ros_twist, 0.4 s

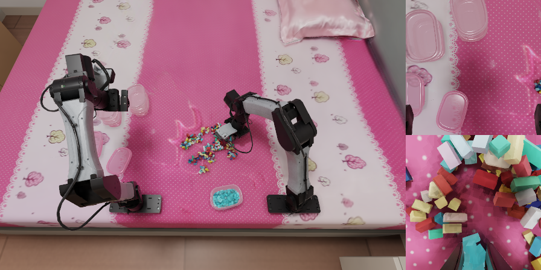R 301 -88 13, -14 16 -98, 80 61 -1, 19. L 275 349 317, 47 -2 -88, 0 -100 2, 98. Camera -183 38 966, 46 1 -89, 0 -100 -1

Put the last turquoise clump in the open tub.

right_twist: {linear: {x: -0.041, y: 0.005, z: 0.156}, angular: {x: 0.02, y: 0.03, z: -0.13}}
right_gripper: {position: 0.000}
left_twist: {linear: {x: 0.000, y: 0.000, z: 0.000}, angular: {x: 0.00, y: 0.00, z: 0.00}}
left_gripper: {position: 0.098}
